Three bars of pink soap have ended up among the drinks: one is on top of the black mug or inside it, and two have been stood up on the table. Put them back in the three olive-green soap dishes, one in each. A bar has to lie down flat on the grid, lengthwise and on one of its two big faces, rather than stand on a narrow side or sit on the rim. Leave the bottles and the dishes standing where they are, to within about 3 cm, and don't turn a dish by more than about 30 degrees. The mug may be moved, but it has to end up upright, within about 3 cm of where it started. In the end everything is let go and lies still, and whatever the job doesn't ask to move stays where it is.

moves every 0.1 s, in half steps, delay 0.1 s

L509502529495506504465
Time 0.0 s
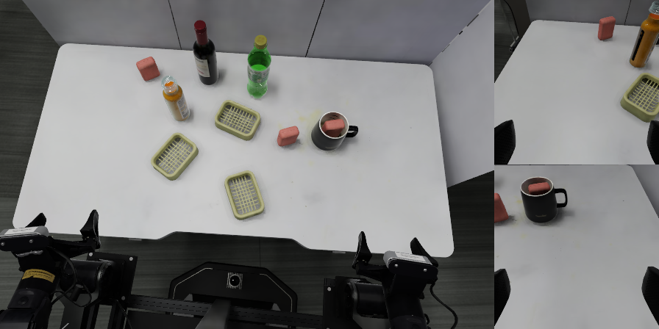C573 R576676263511552585599497489099 L412672273494552585600500507100

L519504558488514508465
L526504578485518511479
L530506586485520511500
L531508587487522511500
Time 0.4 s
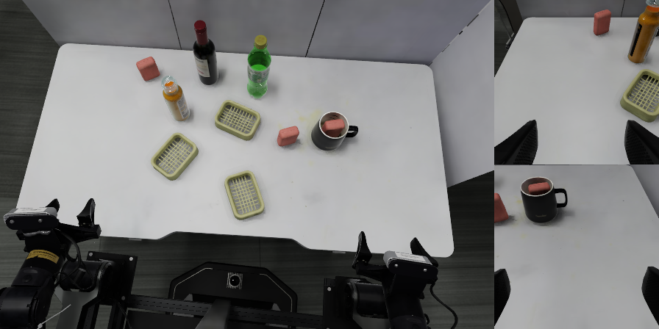C573 R576676263511552585599497489099 L414673281496558582600505501065

L529508588486522509500
L528506591486522509500
L528502591488522508500
L526502592491522509500
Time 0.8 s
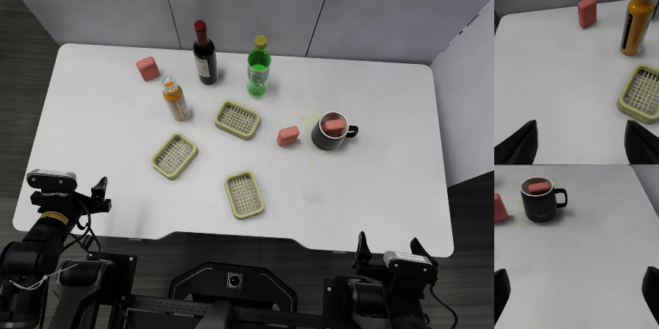C573 R576676263511552585599497489099 L419676297502567574599511487065

L522504592491520509500
L517506592491520509500
L517508592493520508500
L515510592493520508500
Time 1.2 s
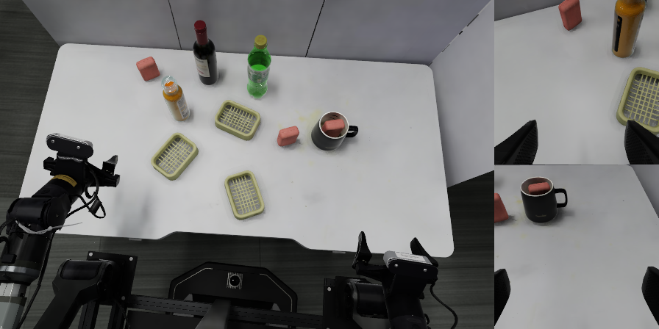C573 R576676263511552585599497489099 L422678311506572569595516475065

L513512591492518506500
L510512591492518506500
L508516591492520506500
L508516591494520505500
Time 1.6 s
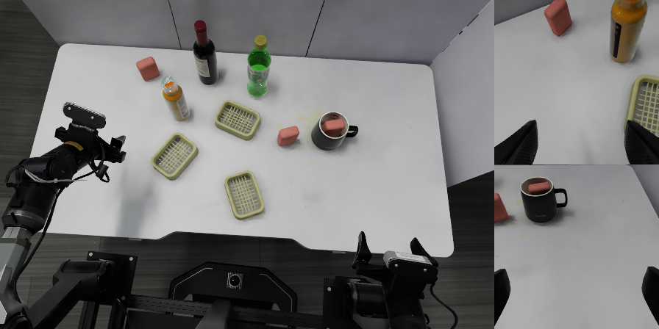C573 R576676263511552585599497489099 L423682325510577562591517463065

L507518590494520505500
L505520589495520504500
L505522589495520504500
L505524584493522503500
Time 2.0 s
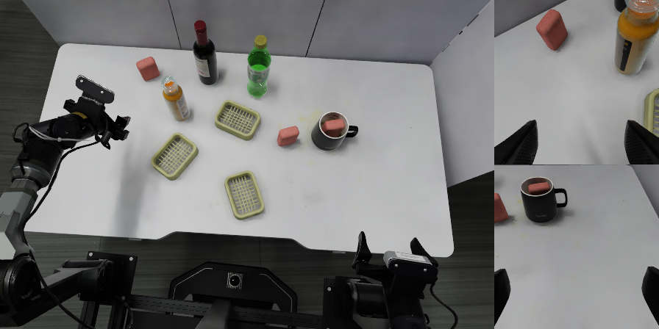C573 R576676263511552585599497489099 L423685340514580559586519452065

L507526583493522503500
L506528582492522502500
L505528580492522502500
L504530578492524502500
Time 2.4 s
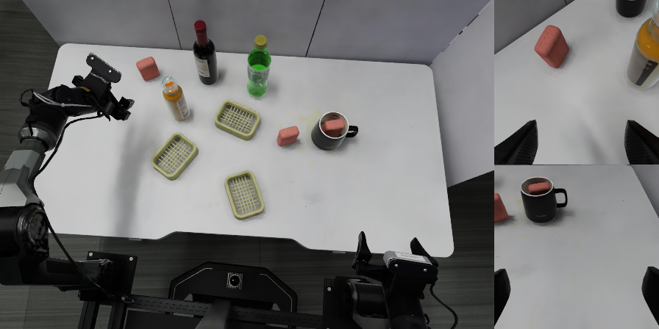C573 R576676263511552585599497489099 L424690354519582554579520442065

L504532578494524501500
L503532576494524501500
L503534576496524500500
L505532571496524500500
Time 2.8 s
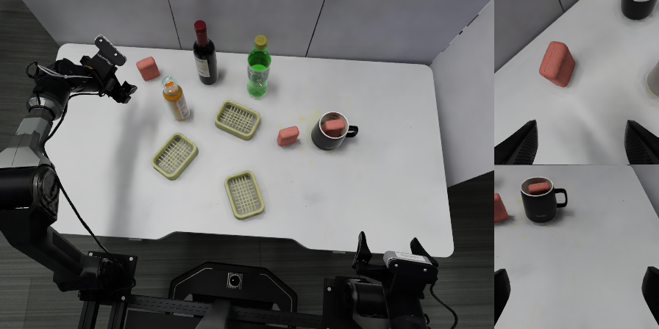C573 R576676263511552585599497489099 L423695366524584549571520432065

L506530564497522499500
L506522546497518499500
L506518535497516499500
L506516531497512499500
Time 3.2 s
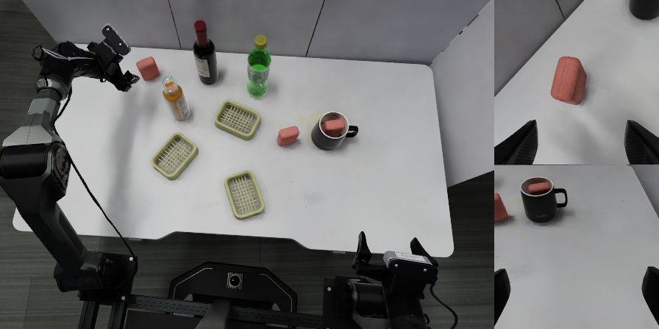C573 R576676263511552585599497489099 L423700377528585545562520424065

L504514527498510496500
L506514522498510496500
L504512518498508496500
L505508515499508498500
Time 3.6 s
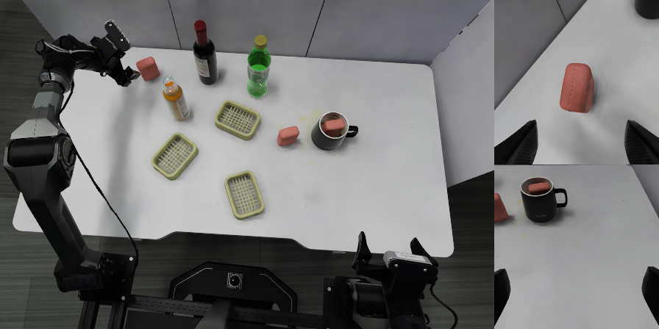C573 R576676263511552585599497489099 L422702381530585544559520422065

L506508513499506498500
L506508513496506497500
L506508513496506497500
L505506506496506497500
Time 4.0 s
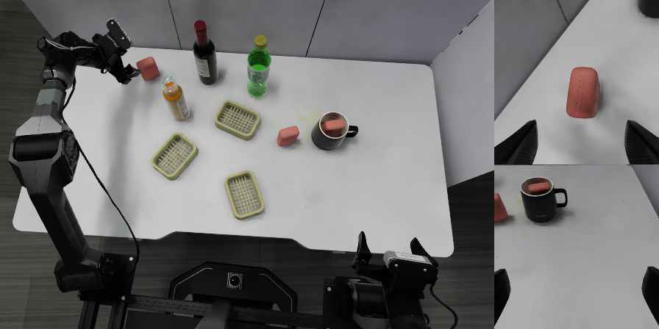C573 R576676263511552585599497489099 L423704385532585543556520419065

L504504500
L505502497
L505500497
L504500500
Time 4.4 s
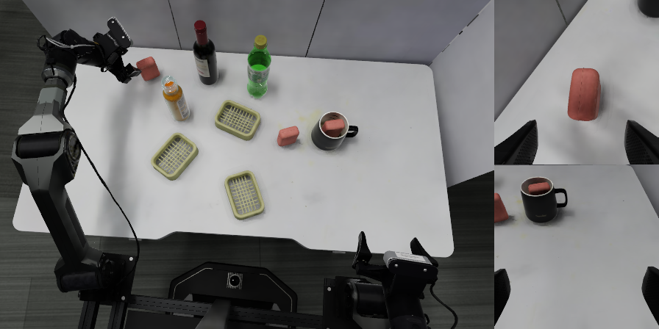C573 R576676263511552585599497489099 L422704385532585542555519419065

L506500499
L504500498
L504500498
L504500498
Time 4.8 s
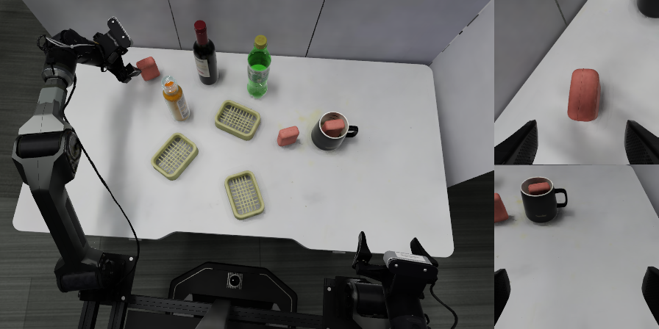C573 R576676263511552585599497489099 L423704385532585542555519419065

L504500498
L504500498
L504500500
L504500500
L515522508
L523538516
L524548522502502499500
L526542523
